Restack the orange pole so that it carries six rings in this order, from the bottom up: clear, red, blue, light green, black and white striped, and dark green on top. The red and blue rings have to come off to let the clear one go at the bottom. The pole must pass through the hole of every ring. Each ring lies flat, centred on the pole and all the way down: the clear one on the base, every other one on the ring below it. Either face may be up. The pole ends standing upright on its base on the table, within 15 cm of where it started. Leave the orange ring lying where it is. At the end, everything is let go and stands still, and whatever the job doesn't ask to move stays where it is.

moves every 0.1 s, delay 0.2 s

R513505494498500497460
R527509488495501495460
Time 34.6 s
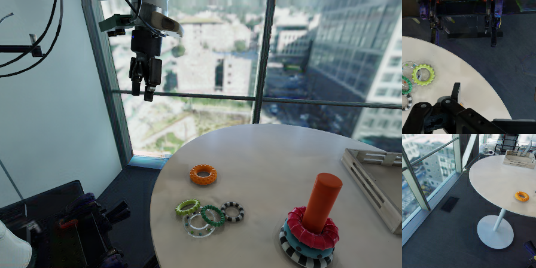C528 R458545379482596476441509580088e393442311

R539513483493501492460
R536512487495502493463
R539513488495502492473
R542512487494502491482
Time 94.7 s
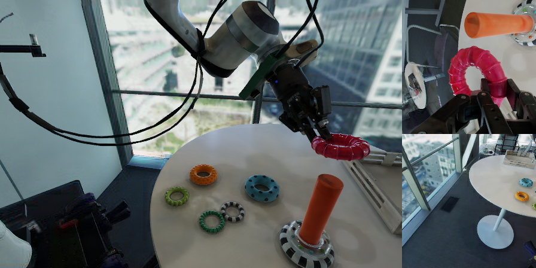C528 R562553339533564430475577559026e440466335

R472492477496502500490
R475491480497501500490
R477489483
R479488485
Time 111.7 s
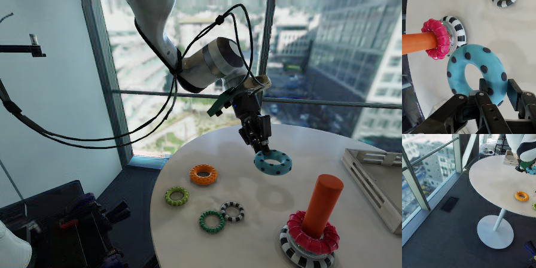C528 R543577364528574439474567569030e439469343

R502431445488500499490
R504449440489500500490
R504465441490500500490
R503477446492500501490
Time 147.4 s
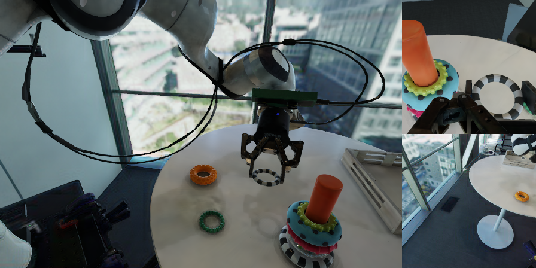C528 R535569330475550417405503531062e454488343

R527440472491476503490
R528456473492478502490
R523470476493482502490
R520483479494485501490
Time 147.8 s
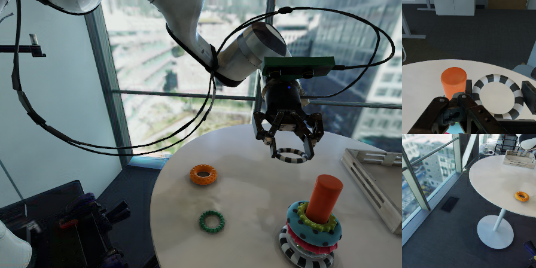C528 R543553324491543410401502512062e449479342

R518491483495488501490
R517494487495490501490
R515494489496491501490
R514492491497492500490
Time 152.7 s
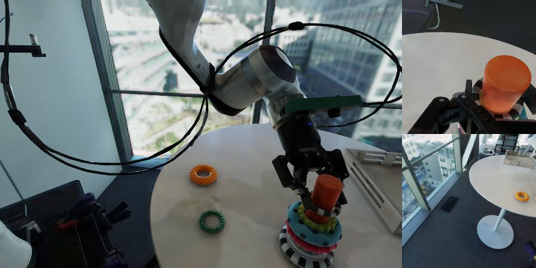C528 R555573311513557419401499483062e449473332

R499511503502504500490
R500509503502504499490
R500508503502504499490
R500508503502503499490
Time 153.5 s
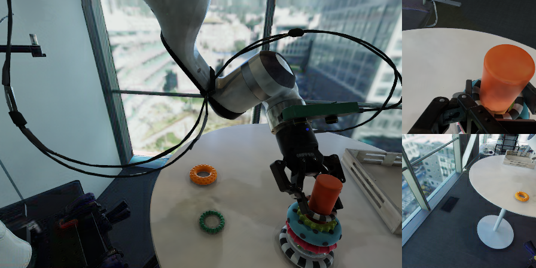C528 R555576311512558420401500485062e450474332

R500499500500500500506
hold
R499498500
R499498499
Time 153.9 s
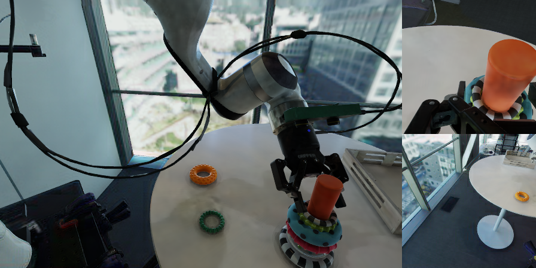C528 R556577312511559420401500486077e451475332

R499498499
R498498499
R498498499
R498498499
R498498499
R498498499
R498498499
R498498499
R498498499
R498498499
R499499499
R499499500
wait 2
R497490514
R495480528
R483482534500498500500
R473489535500497500500
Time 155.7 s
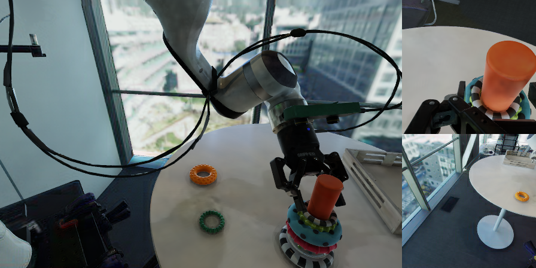C528 R555575313511559420401500486077e450474332

R471497527500497500500
R463507519500496500500
R459512513500496499500
R458514510500495499500
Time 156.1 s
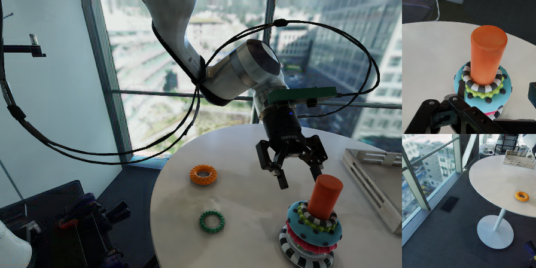C528 R549572323514559420402499482077e446470334

R459515512501494498500
R460515513501492497500
R462514513501492497500
R462514513501491497500
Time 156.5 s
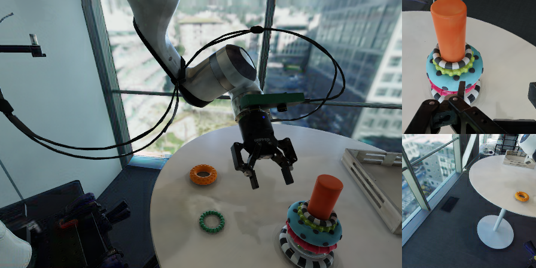C528 R536576327515558420402497480077e441466335

R462514514502491497500
R464514514502492497500
R463514514502492497500
R465514514502492497500
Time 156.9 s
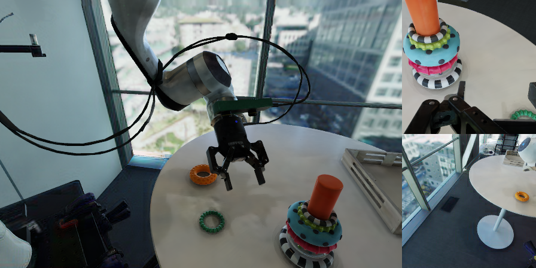C528 R521581332521558421404496472077e434461335

R469513513503492497500
R477511511503494497500
R484512507503495497500
R491513504503495497500
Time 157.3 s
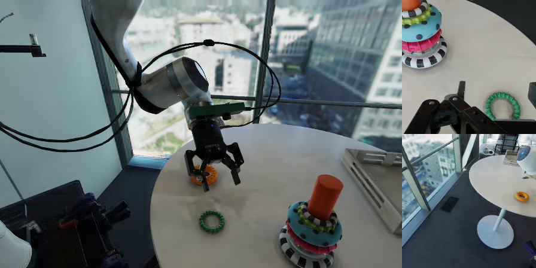C528 R511585336525558422406497467077e430459335

R495514503502496497500
R497513502502496497500
R498512504502497498500
R499511505503497498500
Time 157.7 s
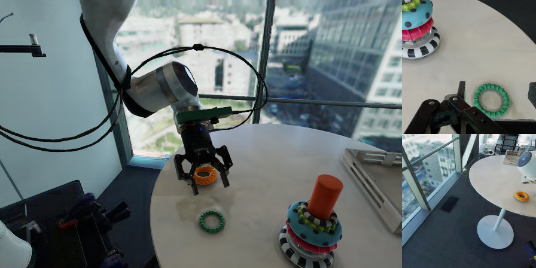C528 R505588336528558423407497464077e429458335

R500511506503497498500
R501511505503497497500
R501511505502497497500
R503509505502497497500
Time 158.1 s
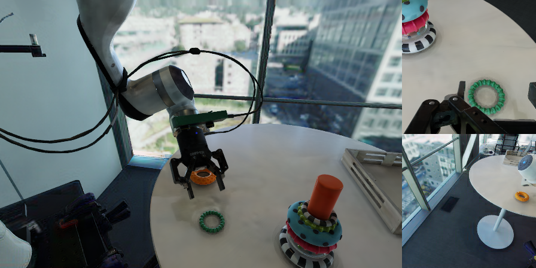C528 R503590336528558424407497463077e428458336

R504507506502498498500
R506506506502498498500
R507506506502498498500
R507506506502498498500
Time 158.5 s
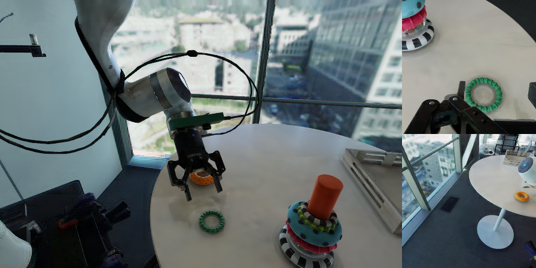C528 R502591336529558424407497462077e428458336

R507506506502498498500
R506505505
R505504502
R504504501
R503503500
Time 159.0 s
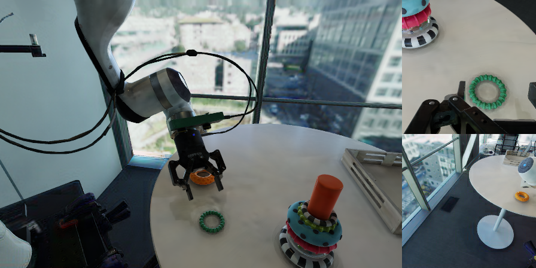C528 R503592337531559425408499461077e428458336

R502501500
R502500500
R502499501
R502499501
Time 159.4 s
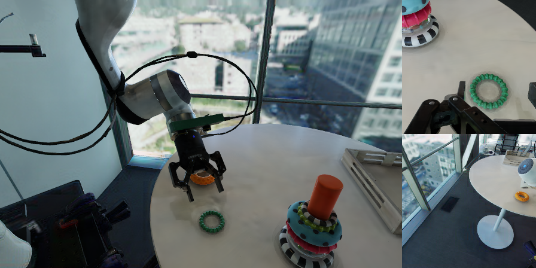C528 R503593337532559425408500461077e429458336

R502499501
hold
hold
hold
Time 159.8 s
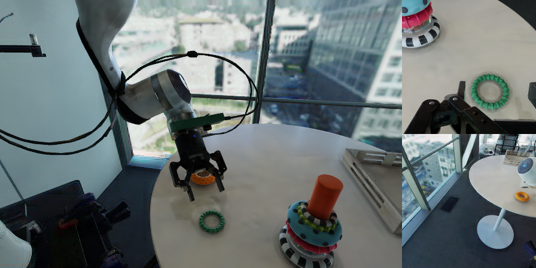C528 R503592337532559426408500461077e429458337

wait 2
R502511492
R505523485
R507531480
R507535478
R505529483
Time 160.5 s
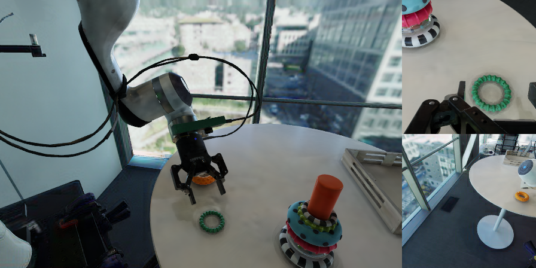C528 R504595335532558425408500460077e430460337

R504521488
R503512495
R503506499
R502504501
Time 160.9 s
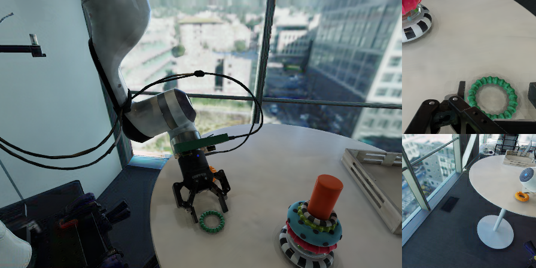C528 R506604329532558425408498460077e435464339

R501504501
R501506500
R501508500
R501509500
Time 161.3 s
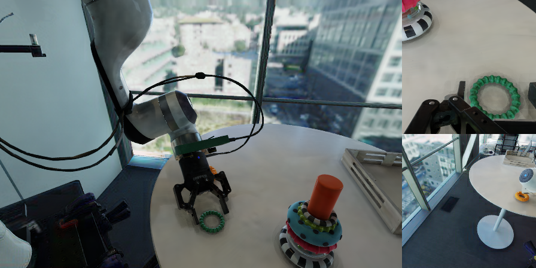C528 R506604330532558425408499460077e435464340

R501510499
R501508499
R501506499
R501504500
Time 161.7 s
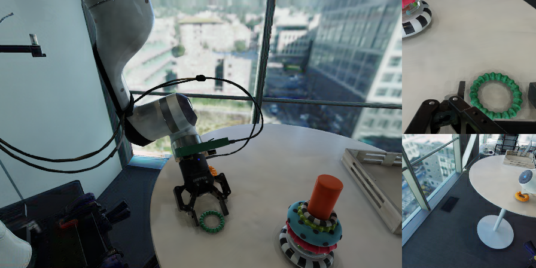C528 R506606330532558425408499460077e436465340

R501503500
R501502500
R500502499
R499502500501501500469
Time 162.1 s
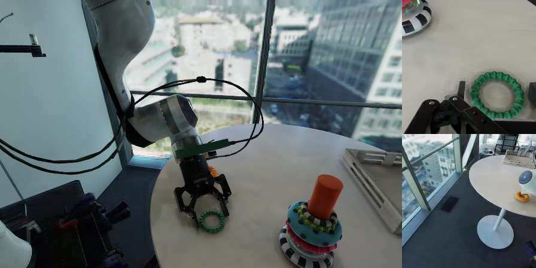C528 R506607329532558425408499460077e437466340

R498502500501501500469
R497502501501500501472
R496504501501500501482
R496503501501500501482
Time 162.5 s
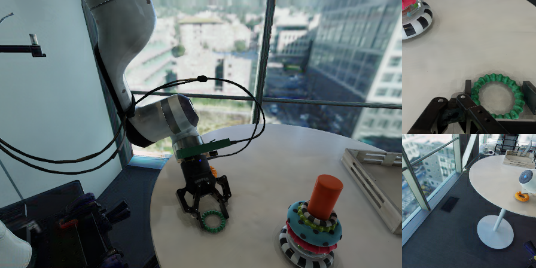C528 R507606329532558425408500461063e437465340

R496503501501500501482
R496503501
R496503501
R496503501
R496503501
R496499502
R495496504
R497478504
R498460504
R506442503499500500490
R512429501496501500490
R518423498494502500490
